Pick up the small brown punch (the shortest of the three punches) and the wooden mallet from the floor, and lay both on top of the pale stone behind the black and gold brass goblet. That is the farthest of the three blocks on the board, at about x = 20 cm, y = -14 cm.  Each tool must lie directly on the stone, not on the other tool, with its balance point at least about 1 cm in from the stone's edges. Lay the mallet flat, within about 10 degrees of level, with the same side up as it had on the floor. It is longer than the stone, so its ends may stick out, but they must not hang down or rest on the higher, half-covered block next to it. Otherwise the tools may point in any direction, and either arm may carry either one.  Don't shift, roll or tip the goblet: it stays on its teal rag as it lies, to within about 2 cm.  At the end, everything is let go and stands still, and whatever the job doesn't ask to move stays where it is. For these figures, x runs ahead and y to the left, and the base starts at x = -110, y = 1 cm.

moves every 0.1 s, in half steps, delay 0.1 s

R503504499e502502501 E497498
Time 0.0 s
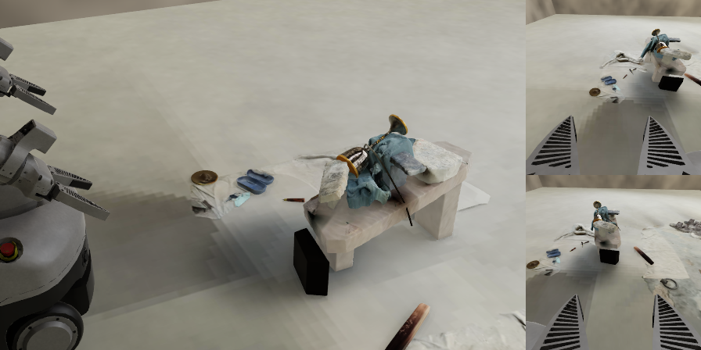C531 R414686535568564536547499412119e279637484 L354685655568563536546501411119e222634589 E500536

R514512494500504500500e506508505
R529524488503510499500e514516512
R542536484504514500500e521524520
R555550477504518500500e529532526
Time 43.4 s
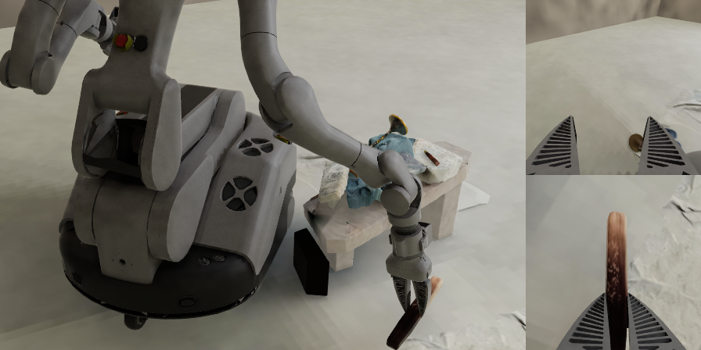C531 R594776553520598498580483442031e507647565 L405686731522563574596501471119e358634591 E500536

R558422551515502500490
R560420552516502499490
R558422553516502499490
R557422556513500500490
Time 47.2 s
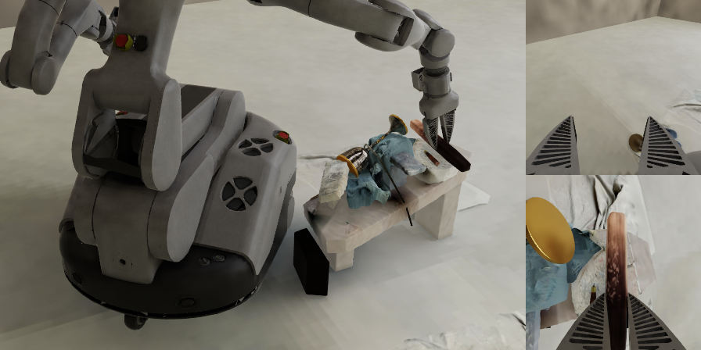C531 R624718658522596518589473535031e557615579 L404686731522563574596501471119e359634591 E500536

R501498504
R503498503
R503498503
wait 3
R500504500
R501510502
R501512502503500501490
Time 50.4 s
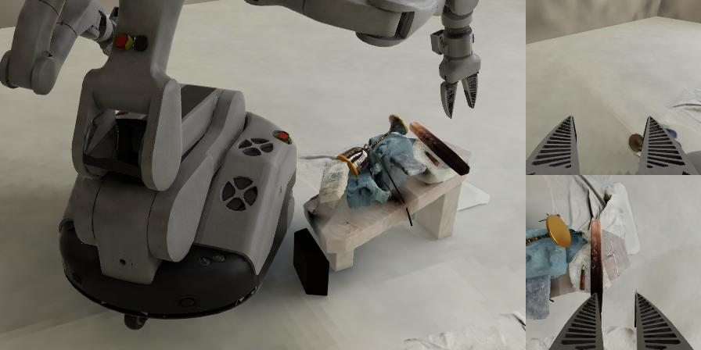C531 R632689652522596519589472535059e557610574 L404686731522563574596501471119e359634591 E500536

hold
hold
hold
hold
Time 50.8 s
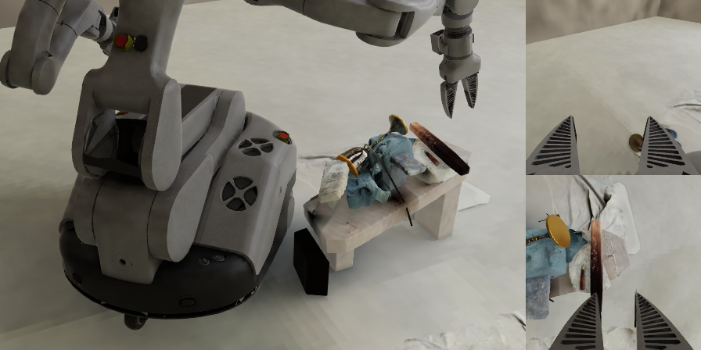C531 R632689652523596519589472535059e557610574 L404686731522563574596501471119e359634591 E500536

hold
hold
hold
hold
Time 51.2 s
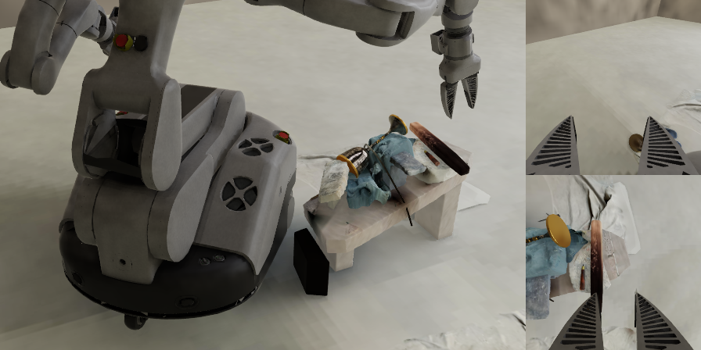C531 R631689652522596519589472535059e557610574 L404686731522563574596501471119e359634591 E500536

hold
hold
hold
hold
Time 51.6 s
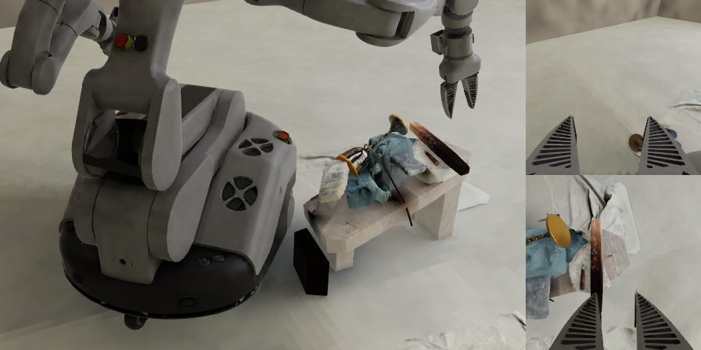C531 R632689652522596519589472535059e557610574 L404686731522563574596501471119e359634591 E500536

done
